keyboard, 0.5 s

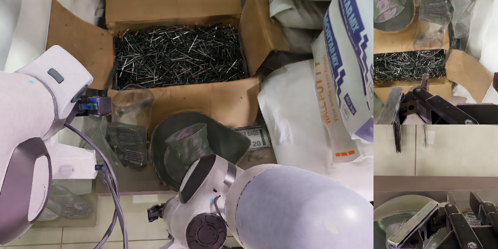R -36 850 103, -22 95 24, -97 -18 -19, 28. L -202 529 252, -1 89 46, -100 0 -3, 88. Camera 1030, 1 93 37, 100 -1 0

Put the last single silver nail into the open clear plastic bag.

R> d12 f54 s14 k5 e4 l5
